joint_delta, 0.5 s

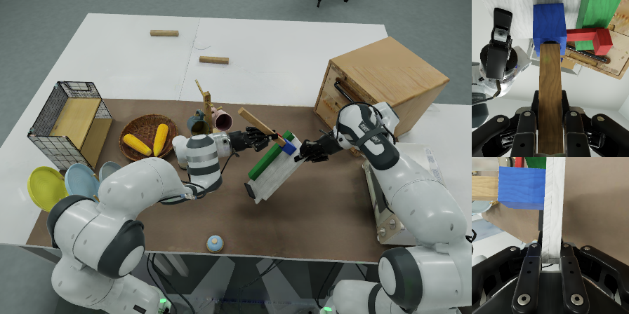R joints -10 -11 12 -126 48 106 -17, 467 -179 237, -5 68 -73, 0 -73 -68, 16. L joints -24 0 -8 -124 -120 128 -66, 527 -79 304, 29 -96 -3, 90 29 -32, 23. Camera -119 21 1126, 55 3 -83, 5 -100 -1

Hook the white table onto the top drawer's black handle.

R496530494535480460505484 L502499501500507494495541
